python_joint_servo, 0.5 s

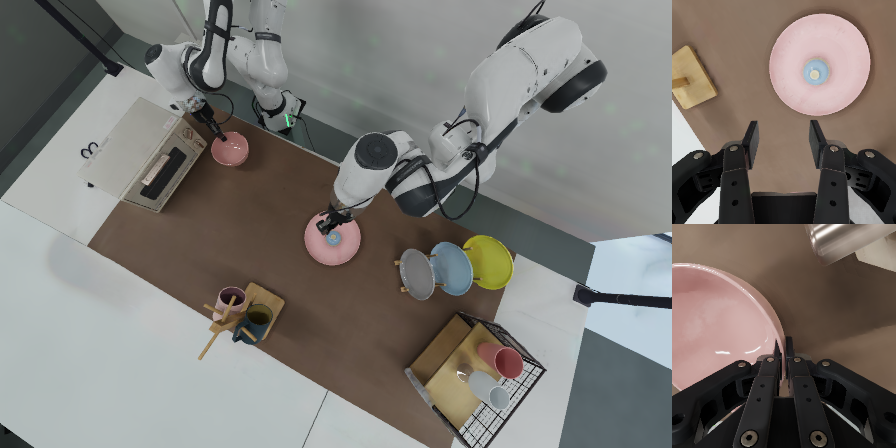R joints -8 -46 -16 -172 3 128 8, 279 -464 75, 10 23 -97, -46 -85 -24, 6. L joints -29 -21 -6 -125 -1 120 85, 446 145 289, 24 -11 -96, -87 42 -27, 48. Camera 570 216 967, -19 -10 -98, -46 89 0
right.servo_j([-0.148, -0.802, -0.284, -3.003, 0.044, 2.234, 0.137])
right.gripper.move(0.006)
left.servo_j([-0.508, -0.360, -0.106, -2.177, -0.020, 2.096, 1.476])
left.gripper.move(0.048)

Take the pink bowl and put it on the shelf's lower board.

right.servo_j([-0.037, -0.828, -0.208, -2.871, 0.110, 2.099, 0.197])
right.gripper.move(0.000)
left.gripper.move(0.049)
